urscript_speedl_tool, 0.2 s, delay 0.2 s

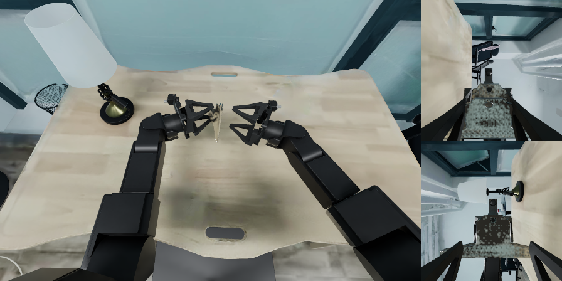R 75 451 325, -92 1 40, 0 100 -1, 82. L -1 449 343, 93 0 37, 0 -100 1, 53. Base. Camera 625, 1 87 48, 100 -1 0

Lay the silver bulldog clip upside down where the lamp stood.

speedl(in_tool([-0.013, 0.008, 0.077, 0.04, 0.00, 0.07]), a=5) # right
rq_move(55) # right
speedl(in_tool([0.000, 0.000, 0.000, 0.00, 0.00, 0.00]), a=5) # left
rq_move(226) # left
set_base([0.000, 0.000, 0.00])
